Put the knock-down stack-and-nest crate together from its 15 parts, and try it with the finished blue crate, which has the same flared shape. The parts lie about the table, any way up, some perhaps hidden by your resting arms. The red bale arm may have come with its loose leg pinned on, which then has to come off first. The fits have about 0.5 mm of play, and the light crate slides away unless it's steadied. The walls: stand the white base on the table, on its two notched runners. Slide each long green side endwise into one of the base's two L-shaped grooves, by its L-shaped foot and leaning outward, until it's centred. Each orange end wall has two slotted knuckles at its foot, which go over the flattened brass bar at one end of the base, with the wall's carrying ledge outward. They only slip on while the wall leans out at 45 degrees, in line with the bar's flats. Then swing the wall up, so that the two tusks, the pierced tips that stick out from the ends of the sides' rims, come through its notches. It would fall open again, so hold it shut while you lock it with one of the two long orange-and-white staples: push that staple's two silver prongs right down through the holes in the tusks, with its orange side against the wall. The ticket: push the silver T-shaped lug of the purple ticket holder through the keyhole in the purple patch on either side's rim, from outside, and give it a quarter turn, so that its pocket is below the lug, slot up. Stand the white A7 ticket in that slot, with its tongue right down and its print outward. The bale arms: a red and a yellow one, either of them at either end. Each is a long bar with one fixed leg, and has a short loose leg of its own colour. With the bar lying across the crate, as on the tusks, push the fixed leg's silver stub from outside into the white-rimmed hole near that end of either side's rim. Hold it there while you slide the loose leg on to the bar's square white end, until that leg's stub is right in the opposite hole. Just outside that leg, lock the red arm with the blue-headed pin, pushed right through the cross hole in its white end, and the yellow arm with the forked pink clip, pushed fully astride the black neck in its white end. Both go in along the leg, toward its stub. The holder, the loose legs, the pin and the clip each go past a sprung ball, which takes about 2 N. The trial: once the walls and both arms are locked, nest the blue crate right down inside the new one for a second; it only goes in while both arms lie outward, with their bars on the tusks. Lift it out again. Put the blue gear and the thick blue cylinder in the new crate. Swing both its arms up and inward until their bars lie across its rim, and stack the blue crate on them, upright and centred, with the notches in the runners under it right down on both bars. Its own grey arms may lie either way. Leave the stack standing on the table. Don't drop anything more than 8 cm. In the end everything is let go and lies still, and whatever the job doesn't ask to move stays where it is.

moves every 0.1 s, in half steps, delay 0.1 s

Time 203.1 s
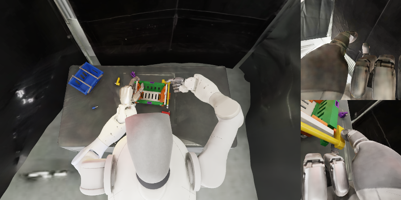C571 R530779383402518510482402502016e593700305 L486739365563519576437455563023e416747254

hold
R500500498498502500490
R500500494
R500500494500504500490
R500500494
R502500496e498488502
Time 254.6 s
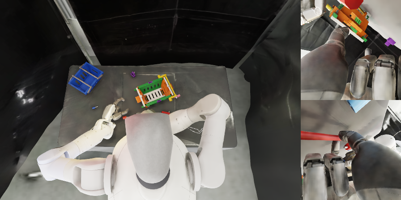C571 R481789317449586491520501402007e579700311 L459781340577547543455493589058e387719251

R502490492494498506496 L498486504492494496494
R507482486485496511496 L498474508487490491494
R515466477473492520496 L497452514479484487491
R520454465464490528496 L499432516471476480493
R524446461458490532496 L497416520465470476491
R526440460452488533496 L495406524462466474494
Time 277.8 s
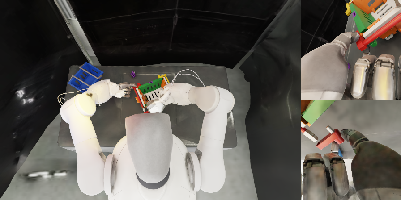C571 R504779328471595513583518553016e568672313 L476778374597518514483598494015e423685308

Re514512501
hold
hold
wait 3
R500502504
R500504506
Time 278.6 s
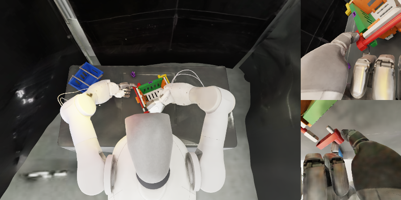C571 R504780329471595513583518553016e569674313 L476778374597518514483598494015e423685308

hold
Re508508500
Re508506500
hold
hold
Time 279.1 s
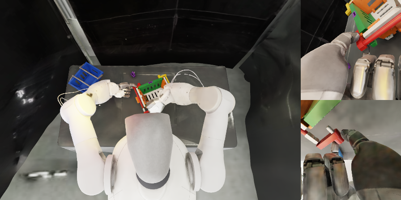C571 R504780329471595513583518553016e570675313 L476778374597518514483598494015e423685308

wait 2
R498500502
R498500504
R498500506
R496500508
R496500506
R496500506e508512500
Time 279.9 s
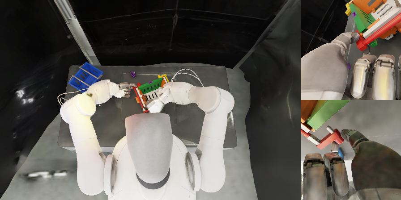C571 R503780331471595513583518553016e569676313 L476778374597518514483598494015e423685308

R496500506e508512500
R498500506
R498500504
hold
hold
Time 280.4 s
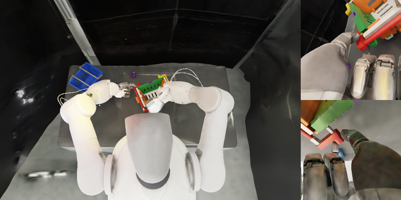C571 R502780332471595513583518553016e570677313 L476778374597518514483598494015e423685308

hold
hold
R498498500500502496490
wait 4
R498500504
R496500506
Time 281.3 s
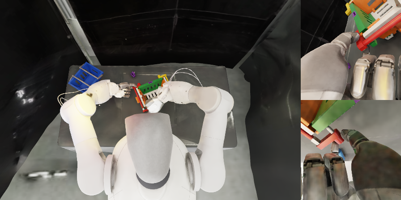C571 R502780332473595513583516553016e569676313 L476779374597518514483598494015e423685308

R498500504
R498500504
R496500506
R498500504
R498500504
